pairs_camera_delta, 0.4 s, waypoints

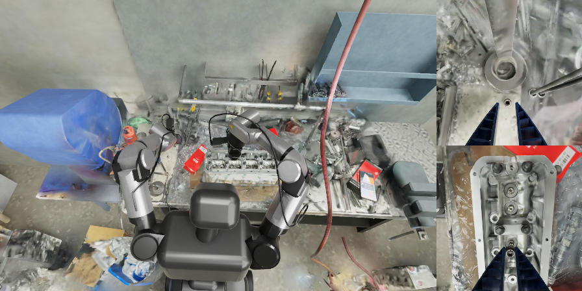R 67 54 1154, -13 52 84, 0 -85 53, 12. L -260 -23 1372, -4 4 100, 100 -6 4, 20. Camera 1207, 1 -53 -85

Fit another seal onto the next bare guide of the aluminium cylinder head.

R: position x=+5 y=+9 z=+23 rotation rx=-0.2 ry=+0.0 rz=+0.4 grip=-12 | L: position x=+0 y=+0 z=+0 rotation rx=-0.1 ry=+0.0 rz=-0.1 grip=+1
